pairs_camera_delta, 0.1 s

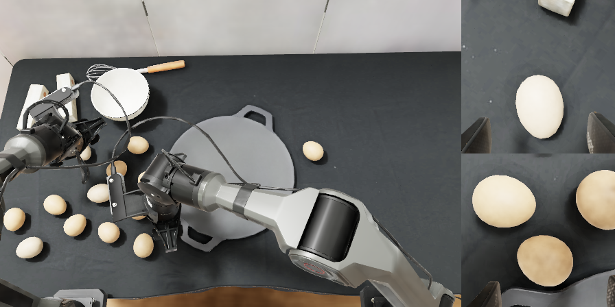R -136 129 806, -15 42 90, -23 -89 38, 63. L -341 -20 868, -24 4 97, 80 -56 22, 59. Camera 866, -2 -38 -92

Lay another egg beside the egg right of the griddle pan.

R: position x=-2 y=+9 z=+12 rotation rx=+0.0 ry=+0.1 rz=-0.4 grip=-1 | L: position x=+0 y=+0 z=+0 grip=-1
